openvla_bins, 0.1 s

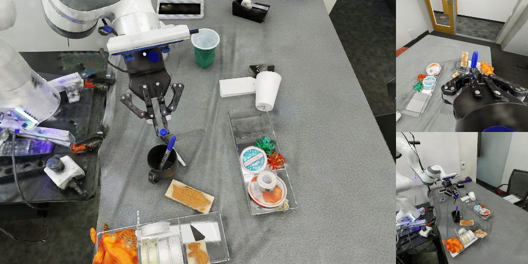R -75 -6 523, 22 97 14, -95 25 -20, 13. Camera 752, 1 -46 -89

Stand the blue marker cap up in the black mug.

126 130 132 118 133 129 0
